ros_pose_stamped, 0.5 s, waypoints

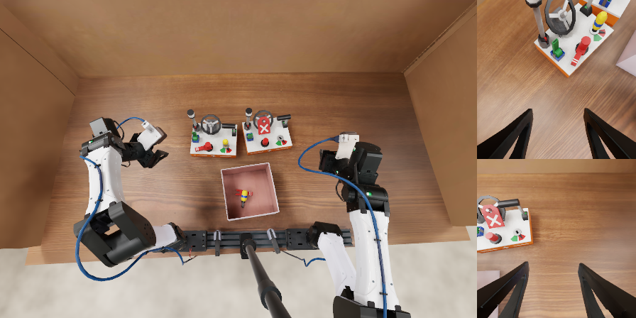R 269 -280 218, 70 -5 -71, -6 -100 0, 60. L 312 304 168, 38 -43 -82, -74 -67 0, 59. Camera 31 33 899, 31 -1 -95, -2 -100 0
right_pose: {position: {x: 0.2688, y: -0.2798, z: 0.2182}, orientation: {x: 0.924, y: -0.028, z: 0.381, w: 0.013}}
right_gripper: {position: 0.0598}
left_pose: {position: {x: 0.3123, y: 0.3037, z: 0.1678}, orientation: {x: 0.871, y: -0.389, z: 0.273, w: 0.123}}
left_gripper: {position: 0.0594}

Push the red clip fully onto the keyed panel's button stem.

finished: true
